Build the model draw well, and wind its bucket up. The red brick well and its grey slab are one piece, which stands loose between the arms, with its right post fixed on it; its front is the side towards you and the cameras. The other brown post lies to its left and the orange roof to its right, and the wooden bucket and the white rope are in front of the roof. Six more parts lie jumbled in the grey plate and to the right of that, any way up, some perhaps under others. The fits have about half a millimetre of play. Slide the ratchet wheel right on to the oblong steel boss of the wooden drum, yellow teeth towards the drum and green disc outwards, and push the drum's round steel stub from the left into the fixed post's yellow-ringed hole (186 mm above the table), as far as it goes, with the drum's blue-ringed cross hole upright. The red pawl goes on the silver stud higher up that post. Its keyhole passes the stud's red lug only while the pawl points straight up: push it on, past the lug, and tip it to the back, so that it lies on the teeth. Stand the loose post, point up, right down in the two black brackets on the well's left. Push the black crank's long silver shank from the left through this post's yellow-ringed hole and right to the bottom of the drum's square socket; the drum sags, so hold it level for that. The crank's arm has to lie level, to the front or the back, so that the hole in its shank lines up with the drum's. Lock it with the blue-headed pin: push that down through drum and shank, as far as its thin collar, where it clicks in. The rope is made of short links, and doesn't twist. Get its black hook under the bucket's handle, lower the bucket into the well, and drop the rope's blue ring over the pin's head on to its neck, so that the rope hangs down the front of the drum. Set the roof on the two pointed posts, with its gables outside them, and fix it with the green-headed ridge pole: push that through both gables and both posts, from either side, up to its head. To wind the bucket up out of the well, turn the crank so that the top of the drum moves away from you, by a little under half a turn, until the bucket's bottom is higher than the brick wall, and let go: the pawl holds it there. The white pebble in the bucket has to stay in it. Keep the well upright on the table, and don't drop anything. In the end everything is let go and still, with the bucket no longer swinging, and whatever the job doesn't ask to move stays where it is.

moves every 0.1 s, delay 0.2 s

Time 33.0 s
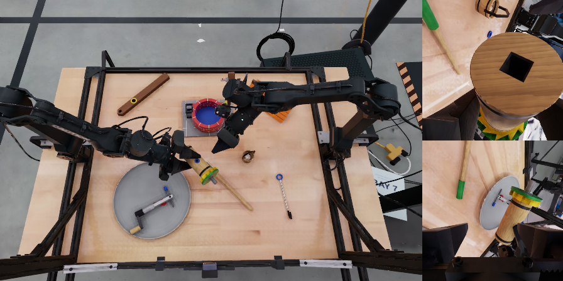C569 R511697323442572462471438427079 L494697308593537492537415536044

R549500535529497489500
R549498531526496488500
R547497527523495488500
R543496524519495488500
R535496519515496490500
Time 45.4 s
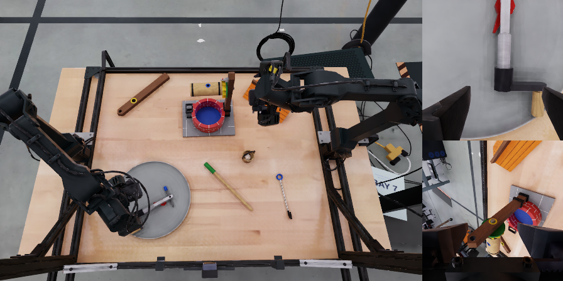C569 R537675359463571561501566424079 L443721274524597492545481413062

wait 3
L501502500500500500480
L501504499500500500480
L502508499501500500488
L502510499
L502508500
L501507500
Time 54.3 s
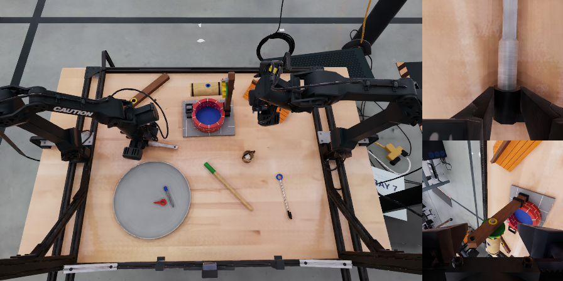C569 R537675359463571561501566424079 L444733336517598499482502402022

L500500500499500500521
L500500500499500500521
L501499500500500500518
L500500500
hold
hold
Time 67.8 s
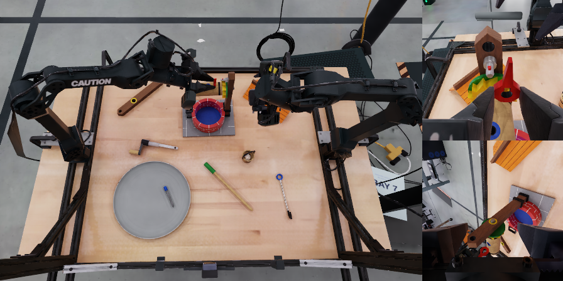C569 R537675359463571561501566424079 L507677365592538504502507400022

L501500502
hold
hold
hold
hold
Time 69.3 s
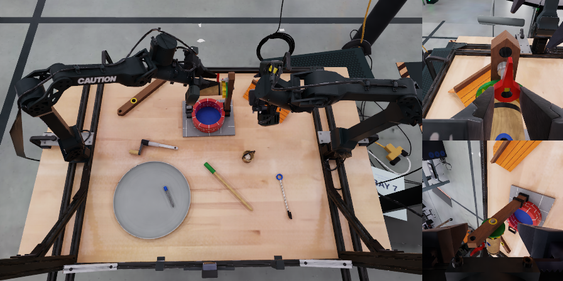C569 R537675359463571561501566424079 L509677368593536504505501400022

L505498500
L505499500
L504498501
L505500501
L503499500
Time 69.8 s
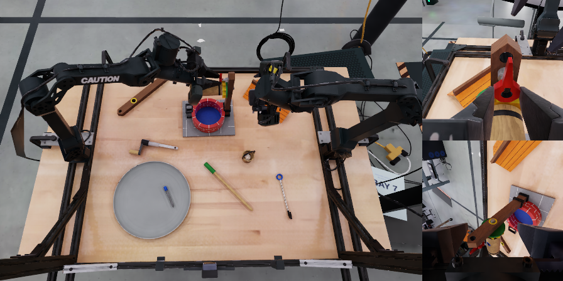C569 R537675359463571561501566424079 L512677368593535504504500400022

L503499500
L504499500
L505498500
L504498500
L503498500
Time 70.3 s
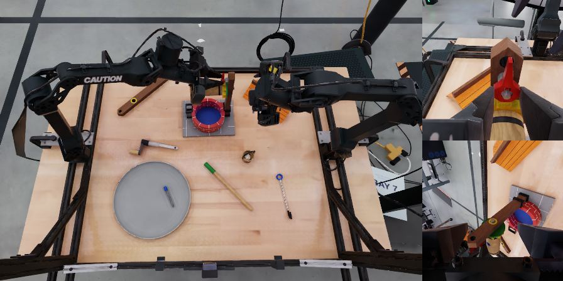C569 R537675359463571561501566424079 L513677368593535504504500400022

L503498500
hold
hold
hold
hold
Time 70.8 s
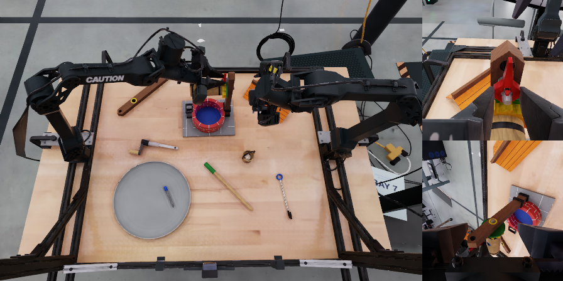C569 R537675359463571561501566424079 L515677368593536504504500400022

L500499500498500499490
L500501500494500500490
L500499500489500499490
L500500500484500499490
L500500500481501499490
L500499499481501500490
L500499499481501500490
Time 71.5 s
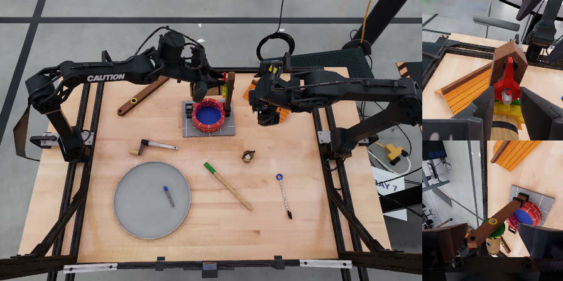C569 R537675359463571561501566424079 L515677368594535498505480402022

L500499499481501499490
L500501500481500499490
L500500500482500499490
L500500500486500500490
L500501500490501500490
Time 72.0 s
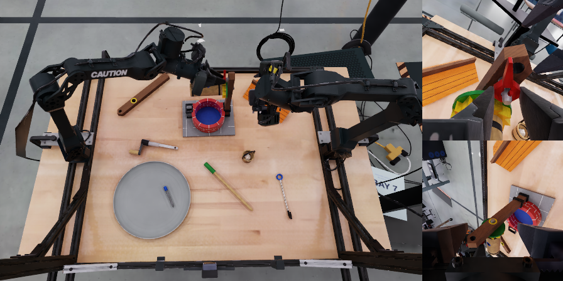C569 R537675359463571561501566424079 L515676368594531487505449414022

L500500500496500500490
hold
hold
hold
hold
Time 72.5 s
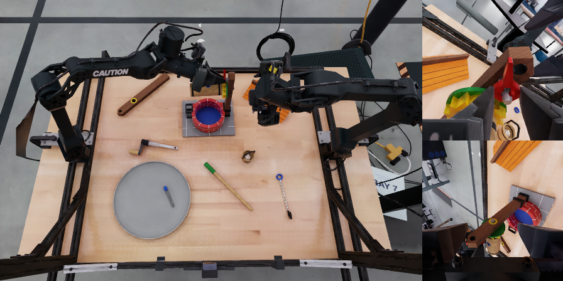C569 R537675359463571561501566424079 L515676368594529484504442419022

L500500499500501500514
L500499500500500500508
L500498500500500499506
hold
hold
hold
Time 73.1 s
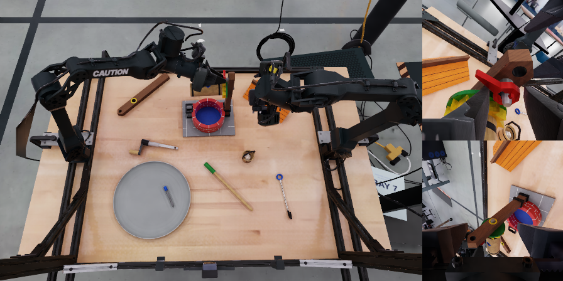C569 R537675359463571561501566424079 L515676368594529485504443418030

hold
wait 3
L490496508503496501500
L470491523508489503500
L464491527509486504500
L479496516505492503500
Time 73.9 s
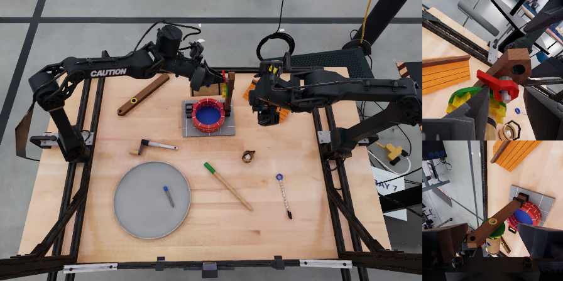C569 R537675359463571561501566424079 L510674371595531491510446417030

L496500503
hold
hold
hold
hold
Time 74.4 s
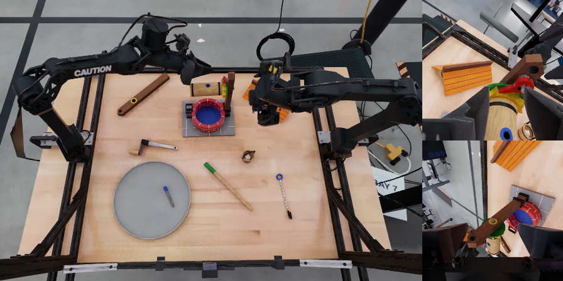C569 R537675359463571561501566424079 L505673375594534500517450415030

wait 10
L490513509502496504500
L462546533505486515500
L423585553509476530500
L386609553509473543500
L422569528505484529500
L417561512503488530500
L405563501501489534500
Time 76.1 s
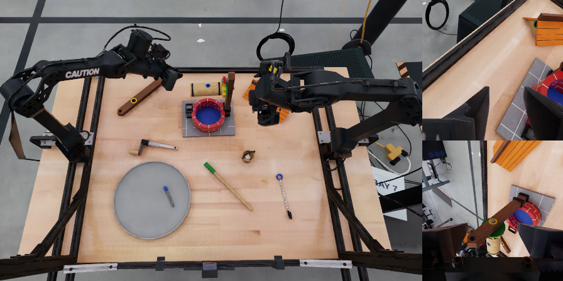C569 R537675359463571561501566424079 L472705393568567529557476422030

L413555497499491530500
L462522495499497514500
L494502499
hold
hold
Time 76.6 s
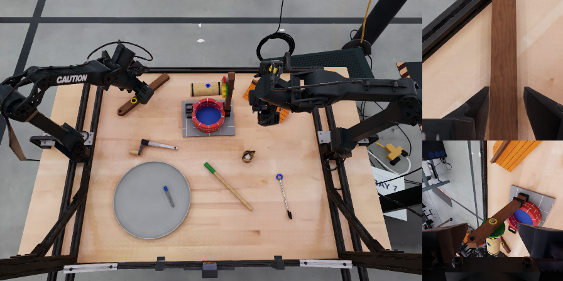C569 R537675359463571561501566424079 L441725392534587535570501429030

hold
L501502501500500500519
L502503502500500500519
L503505504500500500512
L503506504
L503506504
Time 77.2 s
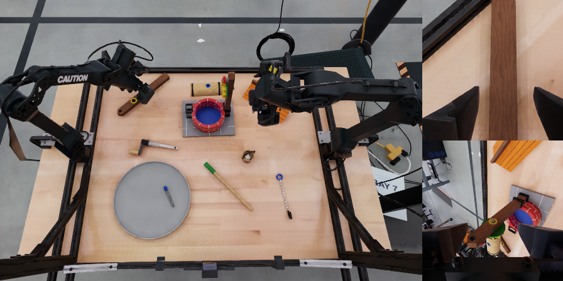C569 R537675359463571561501566424079 L441726393534587535570501429048

L502504503
L502504503
L502504503
L502504503
L502504502
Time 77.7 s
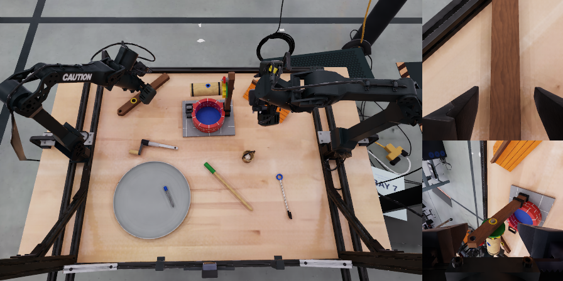C569 R537675359463571561501566424079 L442729394534587535570501429048

L502504502
L502503501
L501503501
L501503502
L501505502
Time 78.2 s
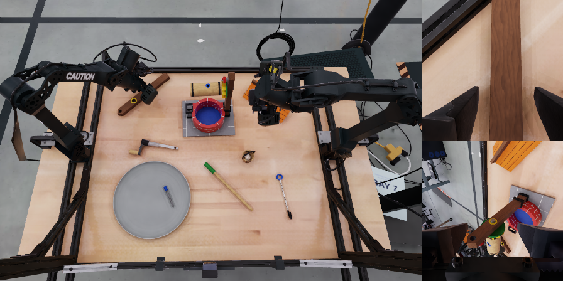C569 R537675359463571561501566424079 L443731395535587535570501429048

L501505502
L502504502
L501503502
L502503502
L501504502
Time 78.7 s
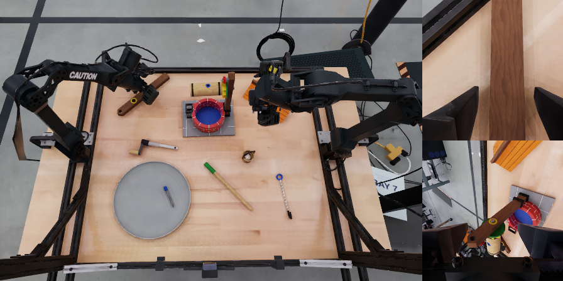C569 R537675359463571561501566424079 L444733396534587535570501429048

L501502502
L501501501500500500460
L501500500500500500460
L500500500500500500465
L500500500501500500473
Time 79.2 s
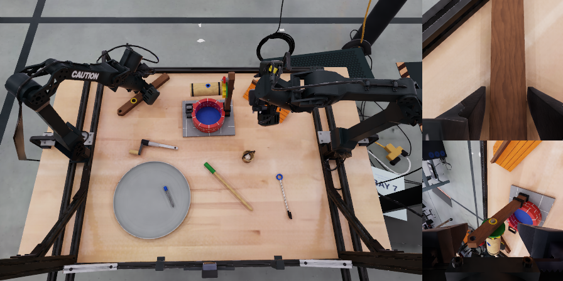C569 R537675359463571561501566424079 L444734396534587535570501429028

L500500500500499500473
L499501500500500500473
hold
hold
hold
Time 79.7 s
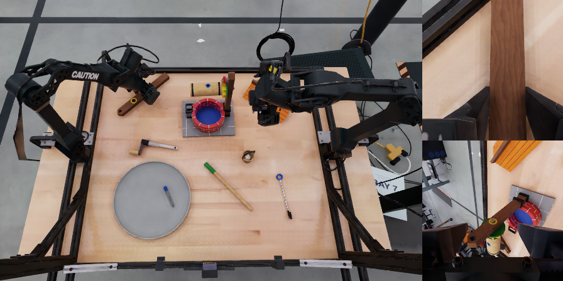C569 R537675359463571561501566424079 L444734396534587535571501429028

hold
L503497498500499499490
L511489494499498494490
L520477488498498488490
L528466481496497483490
L533459473493497479490
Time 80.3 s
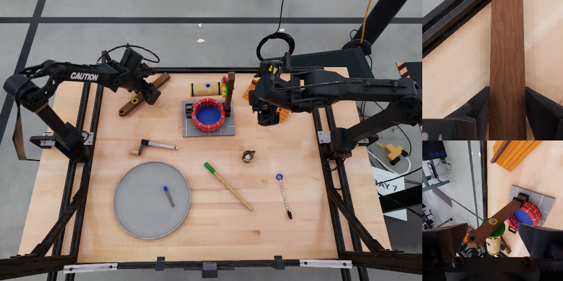C569 R537675359463571561501566424079 L447731395538585536572497430028

L533454467491497477490
L531451462489498477490
L527451460488499478490
L521456460487501480490
L515462464488502483490
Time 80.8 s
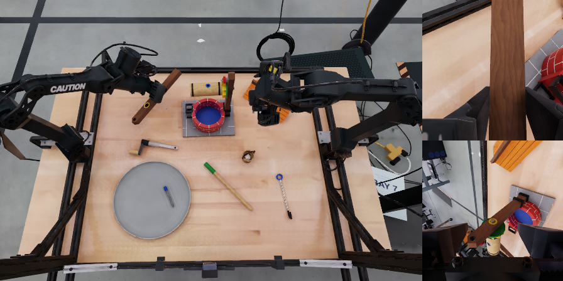C569 R537675359463571561501566424079 L463709380565571528568463437028

L510472471490502488490
L505482482494501492490
L502493493497500497490
L500498499
hold
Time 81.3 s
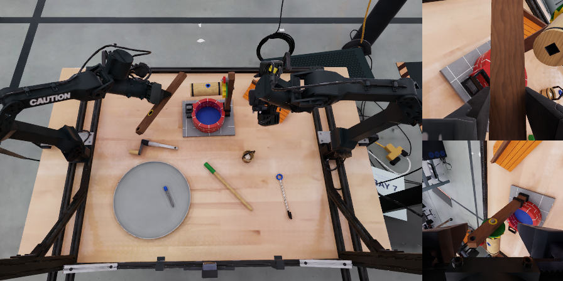C569 R537675359463571561501566424079 L469695366580558517556438445028

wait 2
L501499500
L500500500498499499490
L501499500496498498490
L502500500493496498490
L503501500490494498490
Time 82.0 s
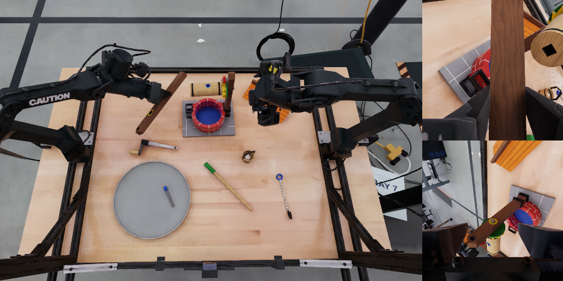C569 R537675359463571561501566424079 L469694367580557517556438446028

L503500500488493498490
L504499500487493497490
L504500499485492496490
L505500499483491496490
L505500499482490496490
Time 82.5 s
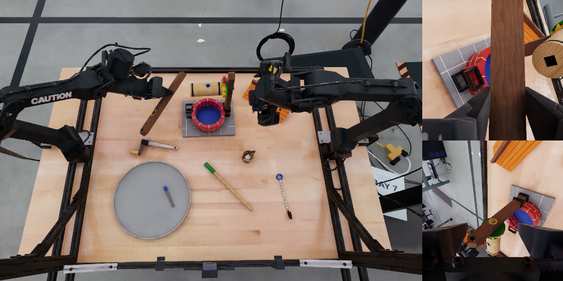C569 R537675359463571561501566424079 L471694367581557515558426467028

L506500500480490496490
L506499500479489496490
L506499499478488496490
L506499500478487495490
L506500500477488495490
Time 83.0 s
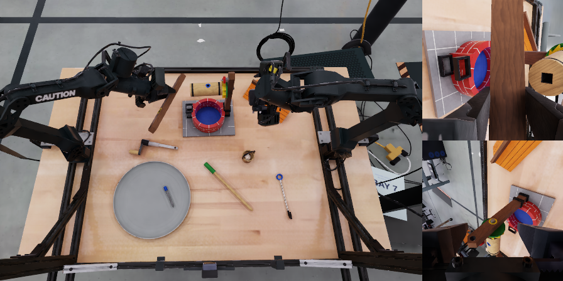C569 R537675359463571561501566424079 L473694367582556512556417502028

L506501500476488496490
L507501499475488496490
L507500500475487496490
L506500499475487496490
L506500499476488497490
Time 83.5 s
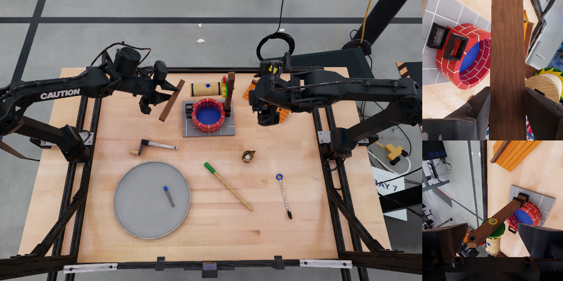C569 R537675359463571561501566424079 L476694368584554509542425551028

L506501500476488497490
L506500500476488497490
L506500500477489497490
L506500499478490497490
L505501500479490497490
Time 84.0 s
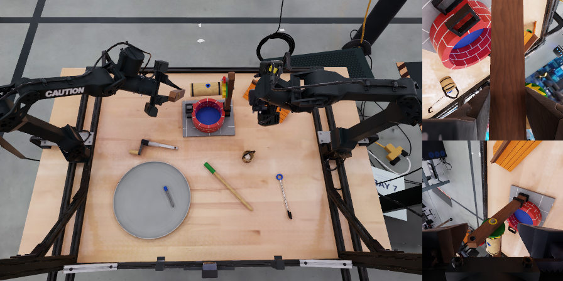C569 R537675359463571561501566424079 L479695368585552506524452584028

L505500500480490498490
L505501500481491498490
L505500499483493498490
L503501499485493499490
L503500500487494499490
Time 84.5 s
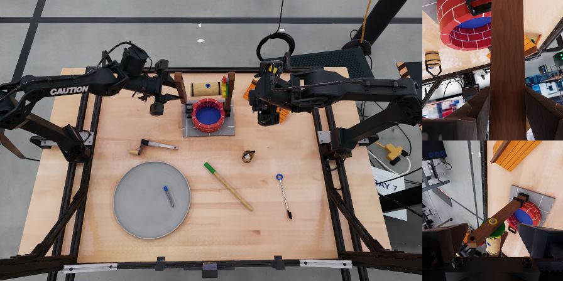C569 R537675359463571561501566424079 L481695368586550504507481598028

L503500500489495499490
L502501500491496499490
L502501499493497499490
L501500499496498500490
hold
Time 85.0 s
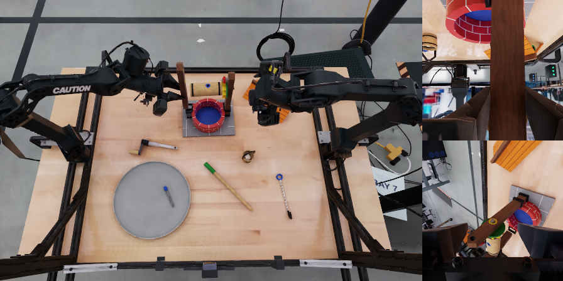C569 R537675359463571561501566424079 L482695368587549503498497600028

hold
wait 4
L502501500
L503502500
L505503501
L507504501
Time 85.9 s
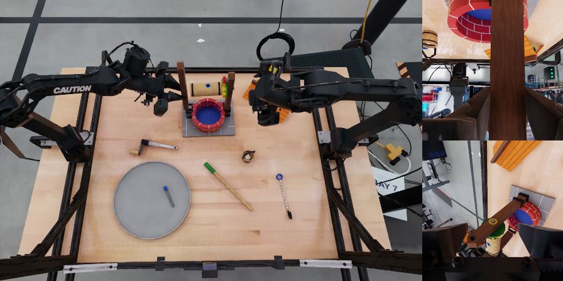C569 R537675359463571561501566424079 L482696368587550503497499600028

L505507500
L503509501
L501512500
L501513500
L501507500
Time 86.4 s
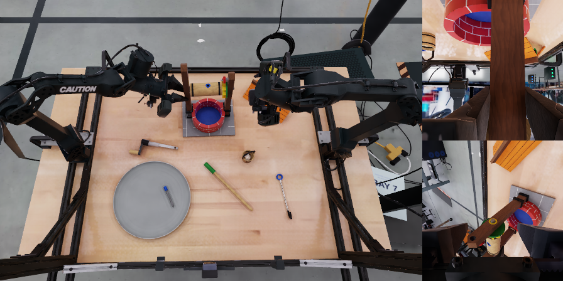C569 R537675359463571561501566424079 L485699368587549503498499600028

L500509499
L499513500
L500513500
L500511500500500501508
L500509499
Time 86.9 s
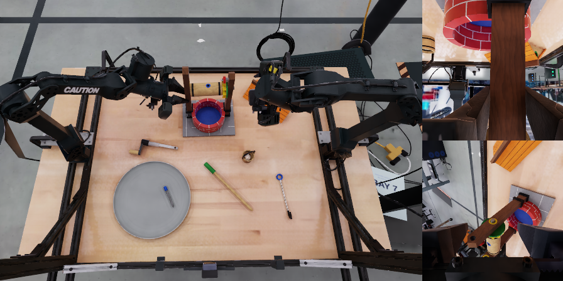C569 R537675359463571561501566424079 L485702368587549503498499600028

L499508500
L500507500
L500507501
L499507500
L499505499
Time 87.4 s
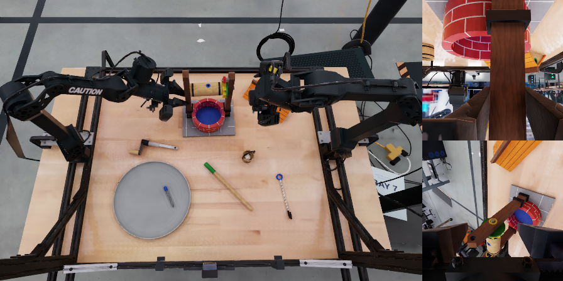C569 R537675359463571561501566425079 L485706368587549503497499600028

L500504500
L500505500
L500506500
L500506499
L500505500
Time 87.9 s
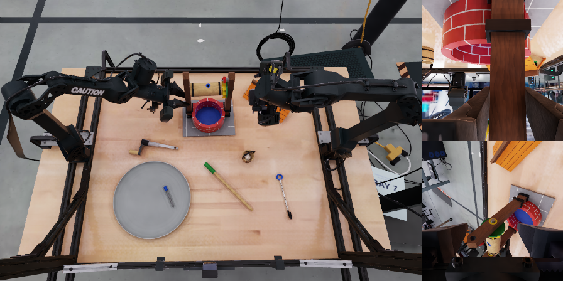C569 R537675359463571561501566425079 L485708368587549503497499600028

L500505500
L499506500
L500505499
L500505500
L500506500
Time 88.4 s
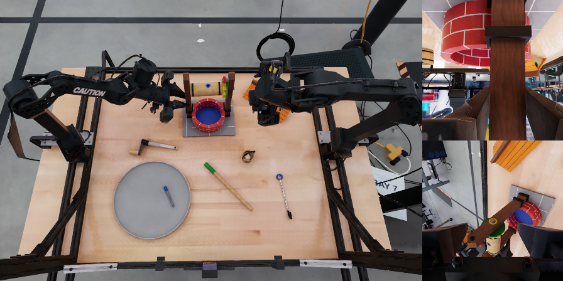C569 R537675359463571561501566425079 L485709368587548503498499600028

L499506500
L499505499
L499504499
L499505499
L499504500
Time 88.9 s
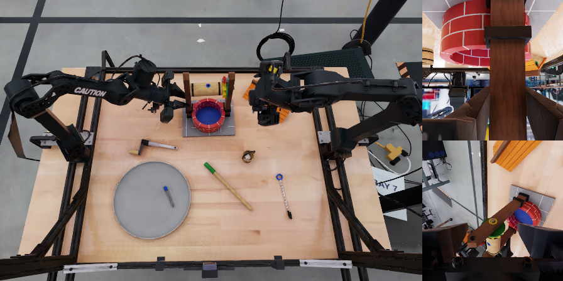C569 R537675359463571561501566425079 L485710368588548502498498600029

L499504500
L499504499
L499504500
L499504499
L499504499
L499504500
L499504499
L499504499
L499503500
L499503500
L500502499499500500522
L500502499499500500522
L500500500499500501515
L501497500
L501497500
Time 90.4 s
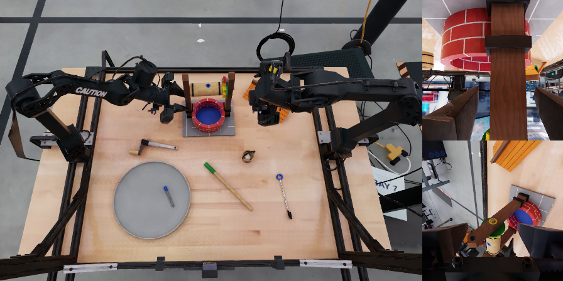C569 R537675359463571561501566425079 L485711368587550502498499600050

L501497500
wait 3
L498500500500499501500
L490503501499497505500
L481505500498495510500
L475507499497494514500
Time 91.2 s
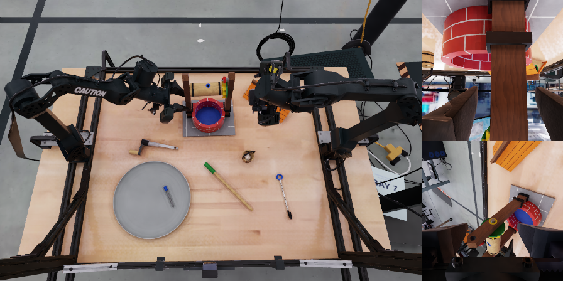C569 R537675359463571561501566425079 L484711368586552503497500600050

L475506498498495513500
L482504497499497509500
L491502498499499504500
L497501500
hold
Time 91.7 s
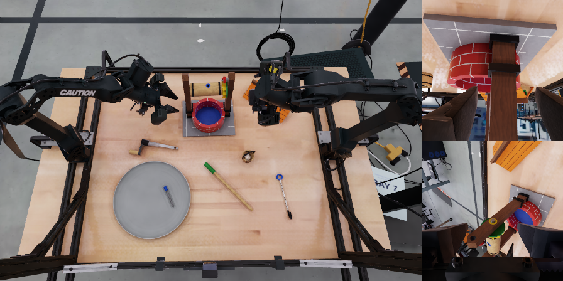C569 R537675359463571561501566425079 L474713367575566507489502599050

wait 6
L499501497500500501500
L495506489500502505500
L489512479499504511500
L481517471499506516500
L474519466499507520500
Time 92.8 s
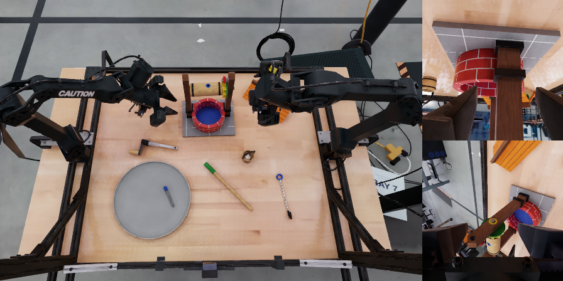C569 R537675359463571561501566425079 L473715364572569505491502600050

L467519463500508522500
L462517463501510523500
L458514467502511523500
L458510471503511521500
L462506478503509518500
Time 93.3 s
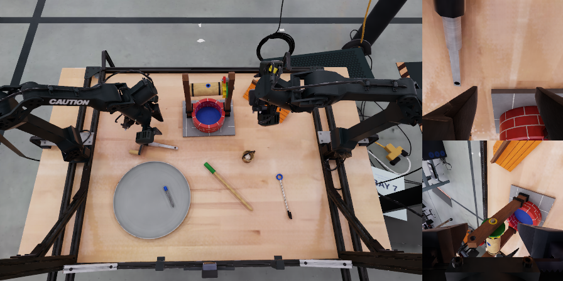C569 R537675359463571561501566425079 L455724345539592495508502600050

L469503484503508514500
L480501491502505509500
L492500497501502503500
hold
hold
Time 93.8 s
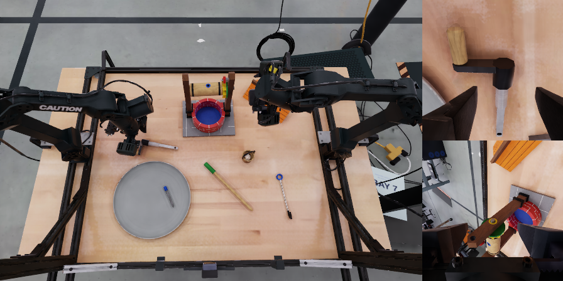C569 R537675359463571561501566425079 L443725338519598495519501598050

hold
hold
R494500497
R479499490499497499500
R461499480497493497500
R453502474497491496500
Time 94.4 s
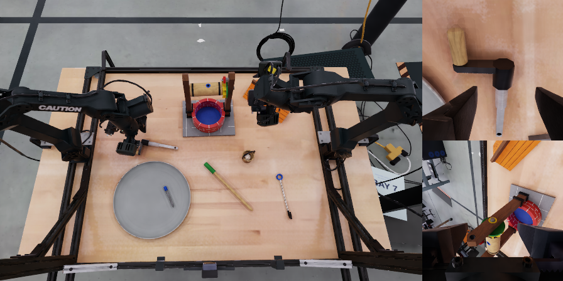C569 R533675358463571560502565424079 L443725338520598496519501598050

R456505473497492496500
R470505481498495498500
R487503492
R497501499
hold
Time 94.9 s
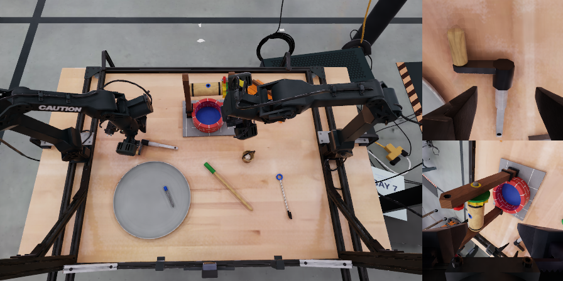C569 R516677348460575553514562423079 L443725338520598496519501598050

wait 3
R495500504501502500500
R482502515502506499500
R468506529503510499500
R462510537503512499500
R465513536503511500500
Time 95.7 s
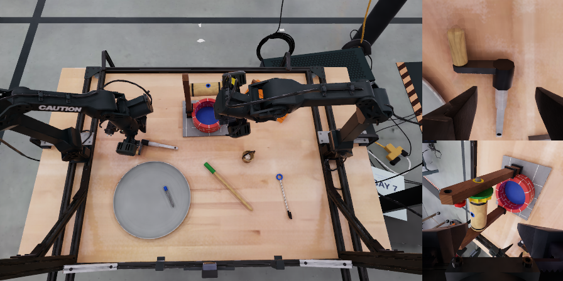C569 R509678353465574557509563423079 L443725338520598496519501598050

R477511526502508500500
R491505512501503500500
R498501503
hold
hold
